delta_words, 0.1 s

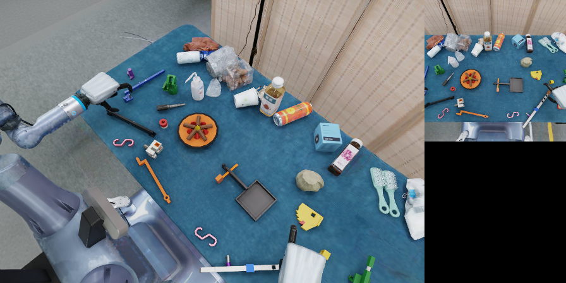R 191 667 49, -2 84 55, 23 -53 82, 83, tips -12 81 135, -21 149 145, -24 79 88, -41 80 79, -57 83 66. L -319 705 533, 39 91 14, 59 -37 72, 73, tips 4 85 136, 19 144 151, 19 78 80, 37 82 73, 54 83 64. Camera 850, 0 89 46, 100 0 0

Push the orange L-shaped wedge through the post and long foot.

R left 20 down 11 away 25 tipnear 3 ccw 5 tipright 2 close 7t500501499i500498500 L right 5 down 13 near 4 tipnear 1 ccw 2 tipleft 4 close 9t500502498i500497500
